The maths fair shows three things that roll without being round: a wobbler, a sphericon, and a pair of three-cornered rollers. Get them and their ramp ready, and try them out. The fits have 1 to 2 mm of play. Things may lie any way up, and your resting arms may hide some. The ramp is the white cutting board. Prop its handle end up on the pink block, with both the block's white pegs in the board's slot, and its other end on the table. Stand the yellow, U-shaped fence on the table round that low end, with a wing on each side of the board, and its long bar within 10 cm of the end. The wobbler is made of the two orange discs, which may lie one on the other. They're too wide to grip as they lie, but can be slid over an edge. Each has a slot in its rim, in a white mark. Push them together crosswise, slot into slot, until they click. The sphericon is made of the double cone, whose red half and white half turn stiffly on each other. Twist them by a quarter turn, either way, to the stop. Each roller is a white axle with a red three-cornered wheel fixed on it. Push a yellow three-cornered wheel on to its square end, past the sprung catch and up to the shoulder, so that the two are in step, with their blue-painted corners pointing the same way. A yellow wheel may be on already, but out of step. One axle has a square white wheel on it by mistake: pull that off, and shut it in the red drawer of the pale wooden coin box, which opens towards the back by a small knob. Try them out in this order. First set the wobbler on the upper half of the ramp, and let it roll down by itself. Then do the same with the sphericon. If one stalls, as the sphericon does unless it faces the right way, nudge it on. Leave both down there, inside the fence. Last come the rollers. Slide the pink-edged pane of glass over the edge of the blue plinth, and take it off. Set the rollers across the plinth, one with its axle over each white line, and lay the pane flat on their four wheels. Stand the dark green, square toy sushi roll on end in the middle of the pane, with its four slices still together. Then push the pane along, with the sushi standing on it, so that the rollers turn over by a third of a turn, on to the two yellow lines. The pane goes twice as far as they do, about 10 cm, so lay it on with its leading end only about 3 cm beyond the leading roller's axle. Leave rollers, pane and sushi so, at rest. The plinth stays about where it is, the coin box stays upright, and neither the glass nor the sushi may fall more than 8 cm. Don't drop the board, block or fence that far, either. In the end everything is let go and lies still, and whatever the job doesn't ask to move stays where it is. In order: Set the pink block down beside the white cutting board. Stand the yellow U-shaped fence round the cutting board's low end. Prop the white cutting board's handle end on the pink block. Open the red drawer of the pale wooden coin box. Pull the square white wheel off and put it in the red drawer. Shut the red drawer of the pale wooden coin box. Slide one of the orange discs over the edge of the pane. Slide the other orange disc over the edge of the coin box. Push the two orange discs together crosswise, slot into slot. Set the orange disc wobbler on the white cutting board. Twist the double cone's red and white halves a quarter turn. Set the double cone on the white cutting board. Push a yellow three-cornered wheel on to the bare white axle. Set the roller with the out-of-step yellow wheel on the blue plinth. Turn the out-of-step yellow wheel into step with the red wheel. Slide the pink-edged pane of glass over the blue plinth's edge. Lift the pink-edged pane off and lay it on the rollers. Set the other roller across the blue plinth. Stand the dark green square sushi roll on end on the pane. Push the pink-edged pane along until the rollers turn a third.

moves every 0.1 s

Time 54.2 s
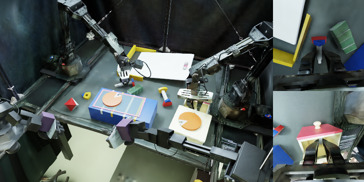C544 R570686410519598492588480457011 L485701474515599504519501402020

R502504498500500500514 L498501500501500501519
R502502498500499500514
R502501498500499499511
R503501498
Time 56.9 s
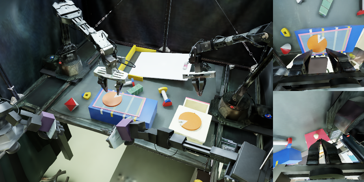C544 R578679429511585449584464459000 L473668420502600501596498471050

R496533494 L491495456497479502500
R494529489 L493497467498485501500
R490518480 L496498483499493501500
R487509474 L498496492
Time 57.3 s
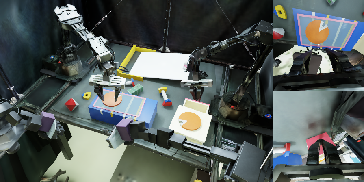C544 R577687426511585449584465458000 L471668410500600500599499488050

R486503469 L499496497
R485500468 L499496498
R486499470 L499496498
R487498472 L499496498
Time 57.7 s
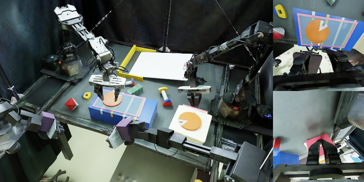C544 R572689414512585449584464459000 L471667410500600499599500488050

R489498477 L499497498
R490497481 L500498499
R493498488 L500498499
R494498492
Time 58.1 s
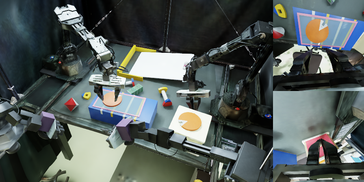C544 R570689409512586450584464459000 L471667410500600499599500488050

R496497495
R496497496
R497497498
R497497498
R497497498
R497497498
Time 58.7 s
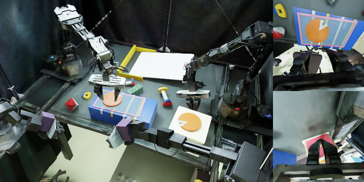C544 R569688408511586449584464459000 L471667409500600499599500488050

R497498499
R497499499
R498499500
hold
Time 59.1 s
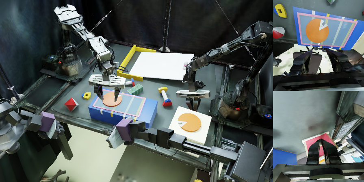C544 R569688407511585449584465458000 L471667409500600499599500488050

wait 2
R501497505 L500506501
R503493510 L500510501
R504482519 L499522501
R503473527501499500500 L497533502500499500500
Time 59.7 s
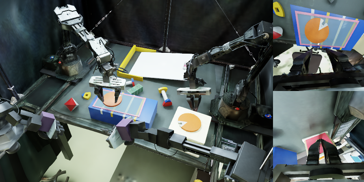C544 R569685409511585449584465459000 L471669409501600498599499488050

R497460520505495499540 L497535503
R491452511509492498540 L497532503
R483451490515487498540 L498524503
R478452475519483498520 L497519503503500502500
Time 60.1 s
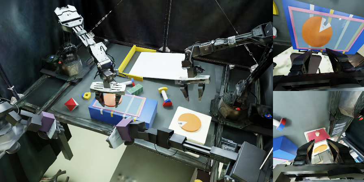C544 R565668411517590461587467463046 L471677409502600496599498489050

R476461460521480502507 L497513503503500502500
R475468453522481505500 L497511504
R478480446520483509500 L497508503
R482488442518484511500 L497508503
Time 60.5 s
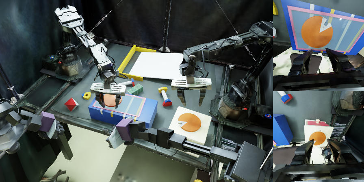C544 R558658393517598488595481476050 L471678409501600497599498489050

R487499442513487513500 L497508503
R491507443510488514500 L498508503
R493509458507492512500 L498507503
R495509470505494509500 L498505502
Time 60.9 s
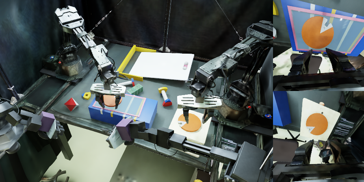C544 R557659373503600499599496488050 L471679409501600498599499489050

R494506487503498505500 L498504502
R494503496502499503500 L499503501
R494500502 L499503501
R495500502 L499503501
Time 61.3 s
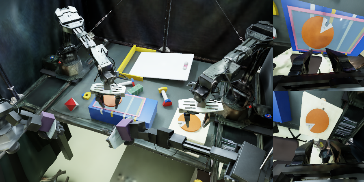C544 R557660371501600501599499490050 L471679409501600498599499489050

R495500502 L499503501
R495500502 L499503501
R496500501 L499503501
R497500501 L499503501
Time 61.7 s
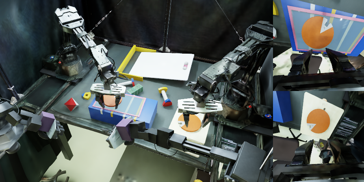C544 R556660371500600502599500490050 L471679409501600498599499489050

L499503501
L499503501
L499503501
L499503501
L499502501
L499502501
L499503501
L499503501
R499504501 L499502502
R498507501 L499501503
R498515501 L499500507500504500500
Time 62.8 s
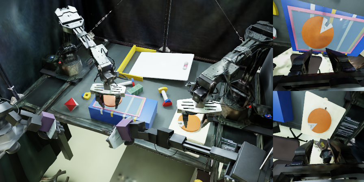C544 R555661371499600501599501490050 L471679409501600498599499489050

R499522501 L499499511500507500500
R501528502 L498498516501516500500
R502528503 L499498519501522500500
R503525503 L500499522500527500500
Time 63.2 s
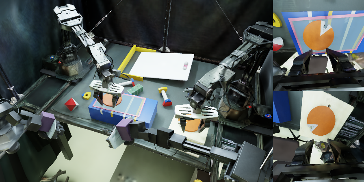C544 R554669370499600501599501489050 L468679413500600498594499466050

R503521503 L503499524500528500500
R504515503 L506498526500528499500
R504511503 L507498527500528499500
R504508503 L508498527500527499500
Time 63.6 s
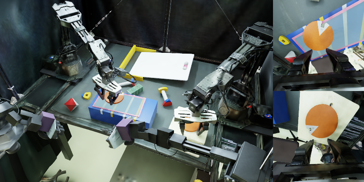C544 R554672370499600501599501489050 L466679419499600498574499433049

R504506503 L510499527500526499500
R504506503 L511499522500519499500
R504506503 L510499518500513499500
R504506503 L510498512500506499500
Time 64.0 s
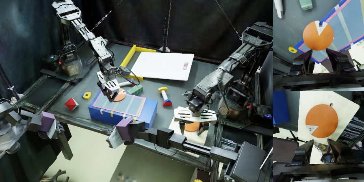C544 R554672370499600501599502489050 L466679425499600498556499417050

R503505503 L509499509
R504505503 L509499507
R504505503 L509499507
R503505503 L509499507
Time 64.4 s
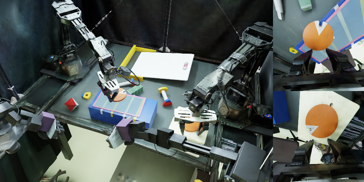C544 R554672370498600501599502489050 L466679425499600498555499416050

R504505503 L509499507
R504505503 L508498505
R504505503 L507499505
R504505503 L505499503
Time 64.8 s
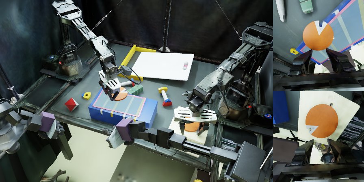C544 R554672370498600501599502489050 L468679427499600499556499417050

R504505503 L503499501
R504505503
R504505503
R504505503
R504504504 L499499498
R504503505 L497499497
R504501509 L494494496
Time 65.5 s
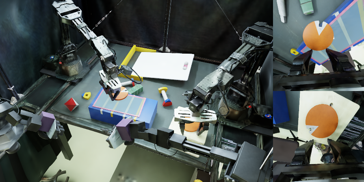C544 R554672370498600500599502489050 L468679427500600499556499417050

R505500514 L491489494
R505499520 L492479498497501498513
R506500525 L495467501492502496513
R505500526 L501465513484505493507
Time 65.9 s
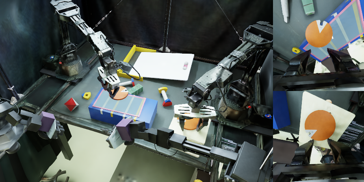C544 R554672376499600501599501489050 L467673429502600494554494416061

R505500527 L507468523477507490500
R505499525 L513475529471507488500
R505499524 L514481530469507487500
R505500519 L511487524469506487500
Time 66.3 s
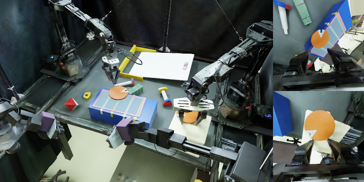C544 R555672384500600501599501489050 L472665440514592463540460417062

R504500514 L509491519470505488500
R504500508 L508495513472505490500
R503500504 L507497510474504491500
R503500502 L506499507474504492500
